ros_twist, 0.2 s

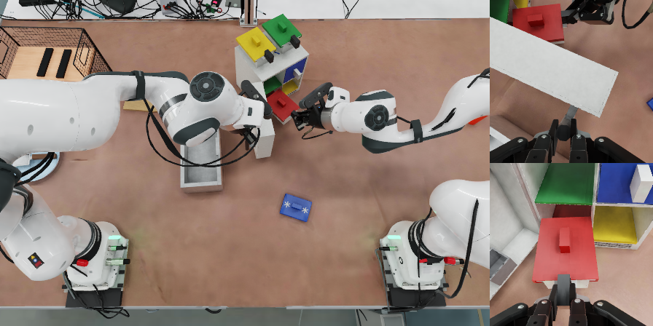R 438 -163 100, 46 44 -77, 66 -75 -3, 17. L 319 22 207, 17 -24 -96, -82 -57 0, 18. Camera -90 27 1044, 34 0 -94, 0 -100 0

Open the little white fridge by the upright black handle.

right_twist: {linear: {x: 0.002, y: 0.025, z: 0.000}, angular: {x: -0.02, y: 0.01, z: -0.12}}
right_gripper: {position: 0.000}
left_twist: {linear: {x: 0.000, y: 0.000, z: 0.000}, angular: {x: 0.00, y: 0.00, z: 0.00}}
left_gripper: {position: 0.000}
